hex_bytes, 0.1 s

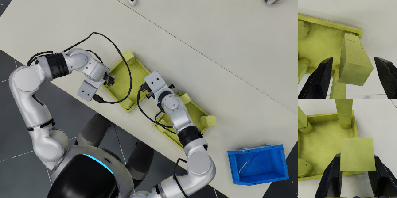R 8 946 110, -42 71 57, 81 1 59, 30. L -153 930 120, -2 100 2, -84 -2 54, 60. Camera 1043, 0 100 5, 100 0 0

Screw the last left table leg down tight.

800800800800800800FFF7FB7ED7F78087F45AA45A
